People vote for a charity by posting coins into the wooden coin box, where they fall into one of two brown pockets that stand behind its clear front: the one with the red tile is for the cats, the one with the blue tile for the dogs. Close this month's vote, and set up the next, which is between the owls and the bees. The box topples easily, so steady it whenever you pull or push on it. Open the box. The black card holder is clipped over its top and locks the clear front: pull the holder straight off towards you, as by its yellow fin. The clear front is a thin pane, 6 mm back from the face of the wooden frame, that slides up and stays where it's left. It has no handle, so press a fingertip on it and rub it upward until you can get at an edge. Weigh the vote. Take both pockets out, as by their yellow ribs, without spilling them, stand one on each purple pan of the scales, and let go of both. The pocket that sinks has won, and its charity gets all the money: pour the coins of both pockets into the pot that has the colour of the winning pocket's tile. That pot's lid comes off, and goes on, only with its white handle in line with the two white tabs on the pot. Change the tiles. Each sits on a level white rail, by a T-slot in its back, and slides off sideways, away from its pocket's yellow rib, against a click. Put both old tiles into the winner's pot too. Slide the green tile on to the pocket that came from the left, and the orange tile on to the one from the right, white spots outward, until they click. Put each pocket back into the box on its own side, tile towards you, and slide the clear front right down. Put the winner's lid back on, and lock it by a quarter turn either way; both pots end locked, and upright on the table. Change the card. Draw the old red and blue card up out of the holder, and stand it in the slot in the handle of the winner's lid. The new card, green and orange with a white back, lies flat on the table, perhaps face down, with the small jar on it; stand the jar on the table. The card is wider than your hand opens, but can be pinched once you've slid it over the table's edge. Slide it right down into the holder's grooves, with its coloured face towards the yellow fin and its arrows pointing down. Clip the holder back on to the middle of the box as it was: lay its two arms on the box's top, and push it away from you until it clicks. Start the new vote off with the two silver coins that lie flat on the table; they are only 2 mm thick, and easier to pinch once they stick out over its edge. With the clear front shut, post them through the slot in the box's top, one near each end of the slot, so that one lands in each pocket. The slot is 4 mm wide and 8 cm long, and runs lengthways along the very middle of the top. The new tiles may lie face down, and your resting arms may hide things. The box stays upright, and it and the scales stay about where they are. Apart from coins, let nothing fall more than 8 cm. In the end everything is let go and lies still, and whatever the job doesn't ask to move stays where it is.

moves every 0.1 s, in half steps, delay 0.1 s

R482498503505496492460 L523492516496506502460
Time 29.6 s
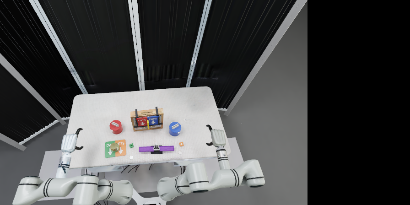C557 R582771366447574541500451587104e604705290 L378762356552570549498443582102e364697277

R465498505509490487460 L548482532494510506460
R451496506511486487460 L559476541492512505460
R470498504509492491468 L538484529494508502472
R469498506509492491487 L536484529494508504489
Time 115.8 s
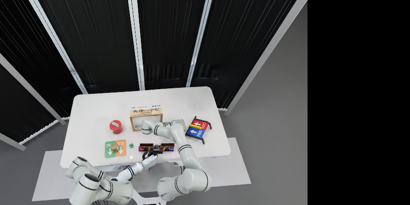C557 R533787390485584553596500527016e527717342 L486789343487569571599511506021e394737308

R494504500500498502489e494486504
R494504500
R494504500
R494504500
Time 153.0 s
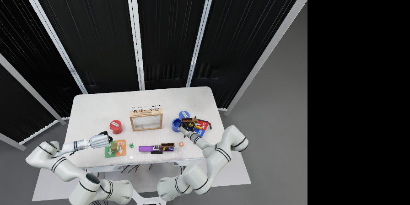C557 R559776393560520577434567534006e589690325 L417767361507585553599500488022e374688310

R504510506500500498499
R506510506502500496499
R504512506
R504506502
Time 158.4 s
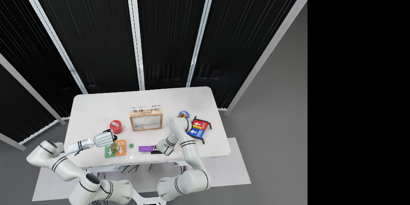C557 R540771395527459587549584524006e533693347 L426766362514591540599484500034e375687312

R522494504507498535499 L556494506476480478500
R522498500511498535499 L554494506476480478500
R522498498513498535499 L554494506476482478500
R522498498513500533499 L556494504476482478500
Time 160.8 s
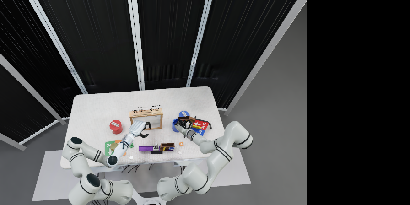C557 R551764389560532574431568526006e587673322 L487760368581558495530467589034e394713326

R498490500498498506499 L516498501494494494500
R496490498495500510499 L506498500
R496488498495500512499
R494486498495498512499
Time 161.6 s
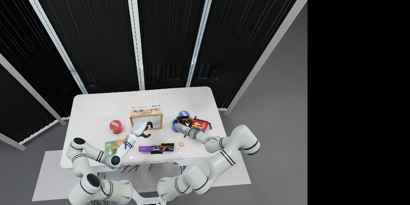C557 R549760387554546571422559521006e589669315 L489760368583556496526468591034e396716326

hold
hold
R494490498495500514499 L500500502
R489480491488500529499 L500502504498500502500
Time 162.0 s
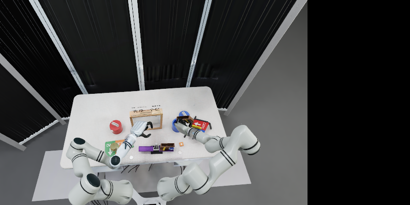C557 R548760386552552568419555520006e589668314 L489760368583556496526468591034e396716326

R487470493488496529499
R485470493488494527499
R483472491488494529499
R481472490488496531499
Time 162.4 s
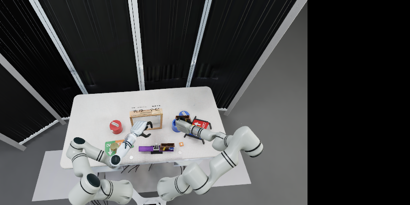C557 R545755384537571561408535515006e589665312 L489760368582557495526469591034e396715327

R481472490488498531499
R483472491486498531499
R483476489484498529499
R481478488484498529499
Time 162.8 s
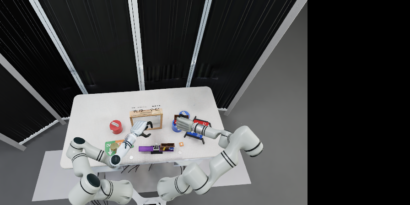C557 R542750381518584551402515512006e588664312 L489760368582557495527469591034e396715327

R479484488482500527499
R477490490480502525499
R473496490478502520499
R471502490477502518499
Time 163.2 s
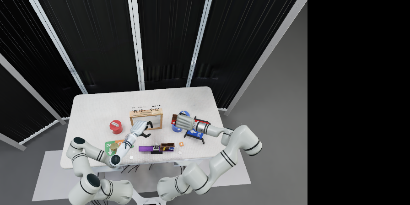C557 R537748379503593536401498512006e588664313 L489760368582557495527469591034e396715327

R469508490475504514499
R467512489473504512499
R465518489469504508499
R465524489467504505499
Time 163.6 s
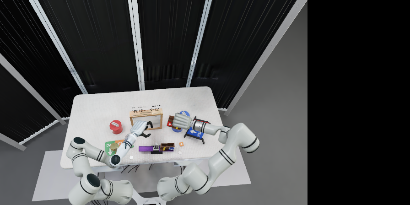C557 R531751376494599515402492517006e586665317 L489760368582557495527469591034e396715327

R463528491466504501499
R461532491466504499499
R459534491466502499499
R459536489464502499499
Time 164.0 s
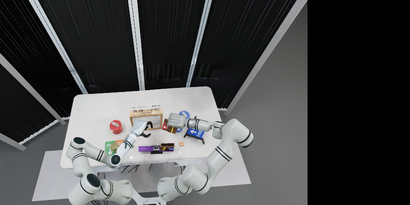C557 R523757373492599488403495523006e581665322 L489760368582557495527469591034e396715327

R474520496482500499499
R478516496484500499499
R476522494478504500499
R474522494480502498499
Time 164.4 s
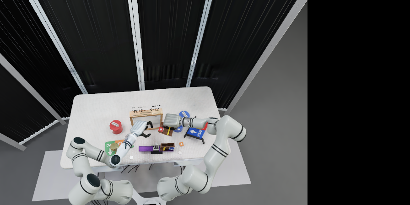C557 R517762371492596472403499525006e577667327 L489760368582557495527469591034e396715327

R486514497488500499499
R488510499492500499499
R486510497488500499499
R486510497490500499499
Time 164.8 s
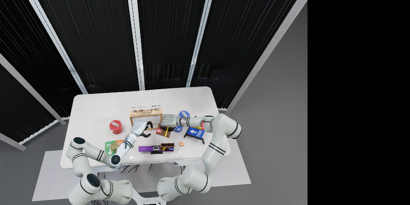C557 R514764370492592462403502526006e574668331 L489760368582557495527469591034e396715327

R488510499492500499499
R488510497490502501499
R488510499492500499499
R488510497492500499499
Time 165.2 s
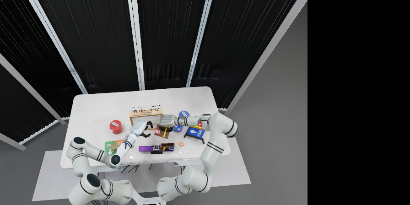C557 R512766370491589456404504527006e571670333 L489760368582557495527469591034e396715327

R492504499
hold
hold
hold
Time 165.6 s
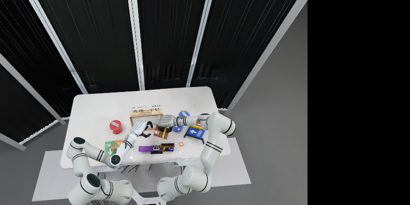C557 R511767370491589454404504527006e570670334 L489760368582557495527469591034e397716327

L514512501502502500500
L524520504504504500500
L522520500
L518516499502502498500
L516516501
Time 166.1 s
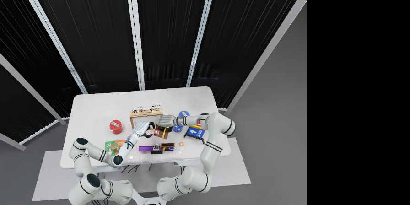C557 R511767370491589454404504526006e570670334 L493764369582557495528467590034e399718327

L514514501502504500500
L514512501
L510508499
L510510499
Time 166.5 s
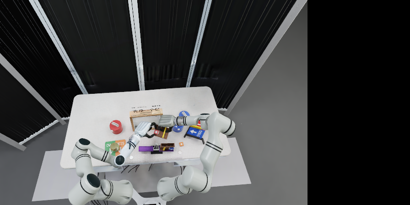C557 R511767370491589454404504526006e570670334 L495766369582557494530466589034e401720327

L510510501
L508508499
L504504498
hold
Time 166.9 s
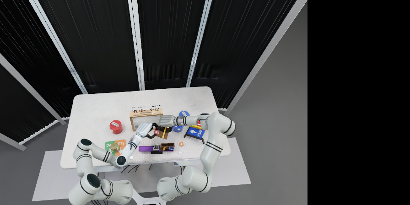C557 R511767370491589454404504526006e570670334 L497767369582557494530466589034e402722327

L502502500500500500463
L502504500500500500463
L502504498500500500480
L502502498500500500480
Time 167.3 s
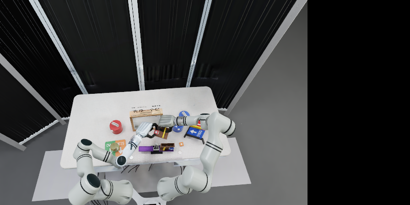C557 R511767370492589454404504526006e570670334 L497768369582557494530466589025e402722327

L500502498500500500480
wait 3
L494504502
L488504503
L477504506
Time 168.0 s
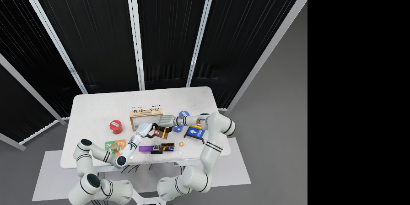C557 R511767370491589454404504526006e570670334 L496767369582556494530466589025e402722327

L471506510
R506504500 L473506510
R510506501 L471508512
R508504501 L475508510
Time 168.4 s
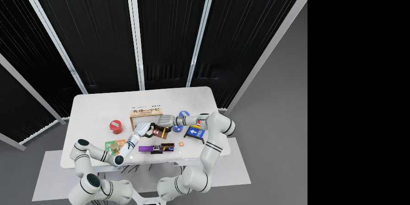C557 R510767369491589454404504526006e570670334 L492768371582557494530466589025e399720326

R506502502 L481504507
R504502502 L484504505
R504502500 L484504505
L488502505
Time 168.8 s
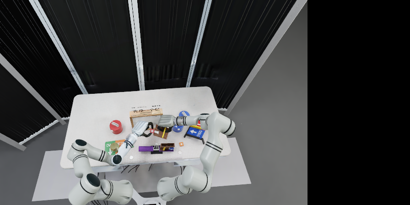C557 R511767370491589455404504526006e570670334 L489768371582557494530466589025e396719325

L492500505
L496500504
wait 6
L472506494494494500490
L447514490490486499490
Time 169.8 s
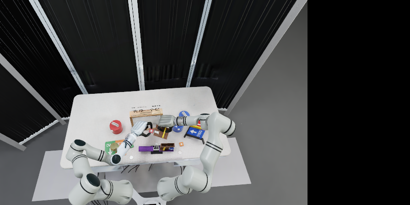C557 R511767370491589454404504526006e570670334 L487769371582557494529467590025e395719324

L451540490484478501490
L469562490480474502490
L489544487486484501490
L498542506486484501490
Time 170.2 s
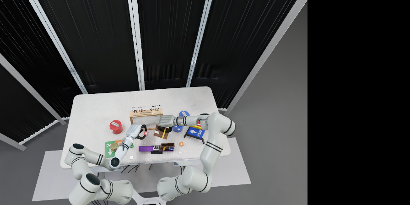C557 R511767370491589454404504526006e570670334 L479777370582557500515478596025e394724321

L500556522484478501490
L505552516486482501490
L507552517486484501490
L504558522484480501490
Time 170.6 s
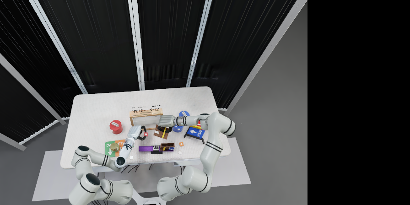C557 R511767370491589454404504526006e570670334 L478788374581558506502487599025e400730320

L505554518486482501490
L507544511488486499490
L505538508492490499490
L506532506492492501490e527504508
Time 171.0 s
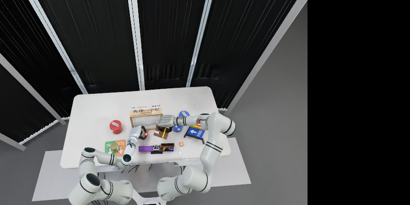C557 R511767370491589454404504526006e570670334 L478798378580559510491495599025e407734320

L506526504494494502490e525498514
L506520506496496500490
L504516502
L504514498
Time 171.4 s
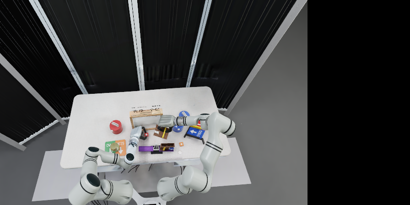C557 R511767370491589454404504526006e570670334 L479802379579560511487499599025e410735321

L504514498
L504514498e513494509
L502516496e515494511
L502512498
